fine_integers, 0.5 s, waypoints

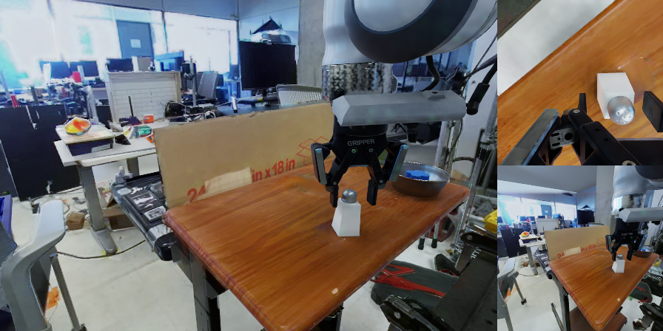R 478 53 62, -2 -3 -100, 58 81 -3, 59. Camera 260 419 263, 76 -55 -34, -59 -81 -1
47805,5295,6160,-9570,-29794,490,5894

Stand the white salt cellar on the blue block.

48780,5443,4148,-9533,-29900,117,1925
